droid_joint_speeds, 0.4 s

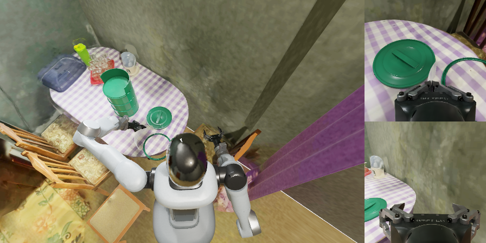R joints -106 73 32 129 14 -14 -2, 415 -216 226, 95 16 -27, 16 -99 -3, 102. L joints -27 -38 124 -70 -78 -23 38, 511 274 91, 23 -67 -71, -94 -33 1, 3. Camera -190 29 1470, 47 -3 -88, -5 -100 1

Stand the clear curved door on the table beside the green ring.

[0.00, 0.00, 0.00, 0.00, 0.00, 0.00, 0.00, 0.00, 0.13, 0.00, -0.12, 0.07, 0.04, 0.00, 0.00, 1.00]
